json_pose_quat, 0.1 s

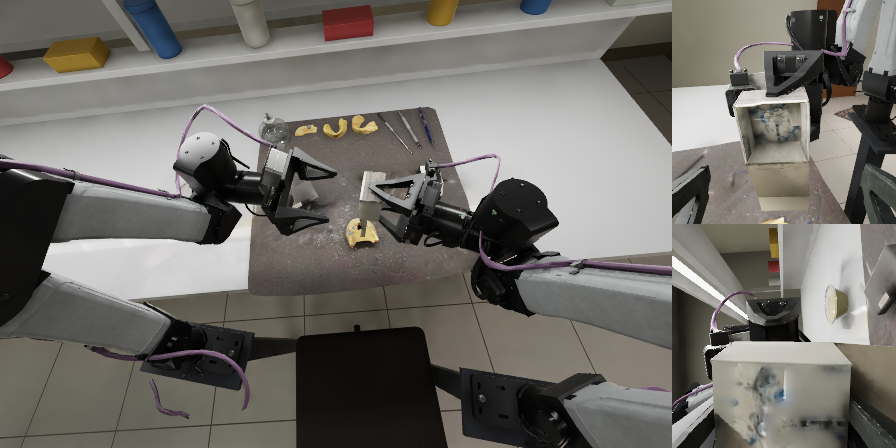R 272 -14 188, 28 96 -4, -5 -2 -100, 59. L 268 70 195, 0 -100 0, -100 0 1, 84. Camera 55 -5 557, 41 12 -91, 15 -99 -7
{"right": {"position": [0.272, -0.014, 0.188], "rotation": [0.689, -0.711, 0.115, -0.084], "gripper": 0.059}, "left": {"position": [0.268, 0.070, 0.195], "rotation": [0.503, 0.502, -0.498, 0.497], "gripper": 0.084}}

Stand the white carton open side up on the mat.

{"right": {"position": [0.266, -0.013, 0.194], "rotation": [0.696, -0.706, 0.100, -0.086], "gripper": 0.056}, "left": {"position": [0.268, 0.068, 0.195], "rotation": [0.502, 0.503, -0.498, 0.497]}}
